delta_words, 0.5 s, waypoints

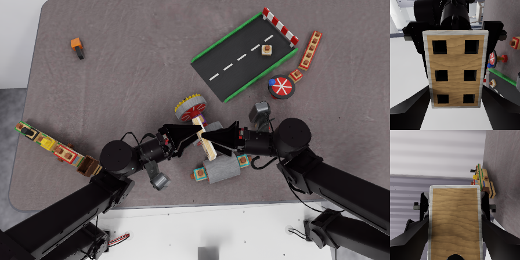R 27 559 151, -100 2 10, 3 100 6, 63. L 4 558 169, 91 -5 41, 3 100 6, 63. Camera 765, 0 95 30, 100 0 0

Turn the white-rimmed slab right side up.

R close 41 L right 0 open 13
